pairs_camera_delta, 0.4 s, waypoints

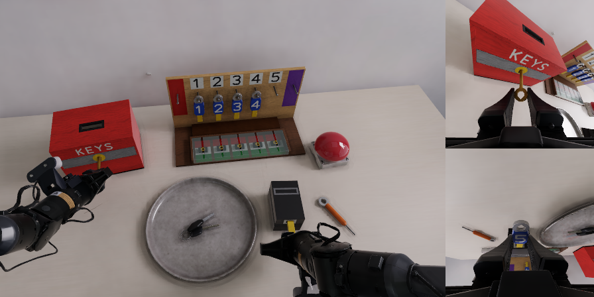R 151 197 645, -2 12 99, -100 0 -2, 27. L -295 66 727, 15 -31 94, 82 -49 -29, 25. Camera 698, 0 -61 -79

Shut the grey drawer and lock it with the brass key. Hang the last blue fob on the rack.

R: position x=+1 y=+2 z=+3 rotation rx=-0.2 ry=+0.5 rz=-1.1 grip=-27 | L: position x=+1 y=-2 z=-1 rotation rx=+5.0 ry=+14.5 rz=-11.4 grip=-25
